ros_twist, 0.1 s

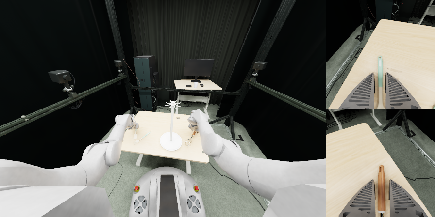R 534 -301 29, 40 -30 -87, -60 -80 0, 38. L 586 316 37, 61 9 -79, 15 -99 0, 29. Base. Camera -120 24 732, 84 0 -54, 0 -100 -1

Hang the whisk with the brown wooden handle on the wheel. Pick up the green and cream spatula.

right_twist: {linear: {x: 0.003, y: 0.002, z: -0.009}, angular: {x: 0.00, y: 0.00, z: 0.00}}
right_gripper: {position: 0.039}
left_twist: {linear: {x: 0.000, y: 0.000, z: 0.000}, angular: {x: 0.00, y: 0.00, z: 0.00}}
left_gripper: {position: 0.030}
cmd_vel: {linear: {x: 0.000, y: 0.000}, angular: {z: 0.00}}
